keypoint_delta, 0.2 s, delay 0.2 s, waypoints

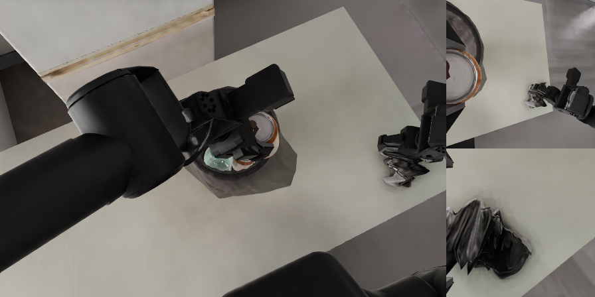R 443 982 263, 0 100 0, 97 0 -24, 106. L 58 649 214, 54 82 21, 33 2 -94, 58. Camera 1050, 0 96 27, 100 0 0

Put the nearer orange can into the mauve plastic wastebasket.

R500500501496500500505500499 L509507548471511461517510461
